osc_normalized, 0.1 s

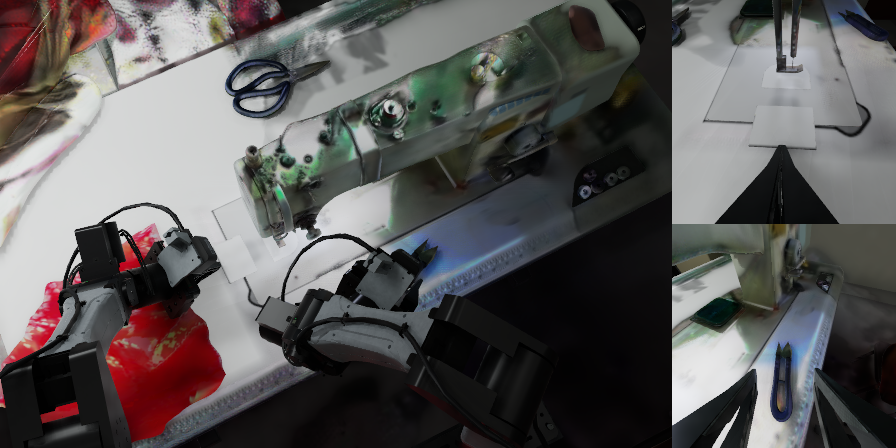R 254 -219 96, 39 -79 -47, -89 -45 1, 54. L 410 19 12, 8 -80 -59, -99 -10 0, 0. Camera 35 -14 1053, 32 -15 -93, -43 -90 0

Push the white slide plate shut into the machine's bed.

[0.000, 0.000, 0.000, 0.000, 0.000, 0.000, -0.11, 0.000, 0.000, 0.000, 0.001, -0.009, -0.003, 1.00]
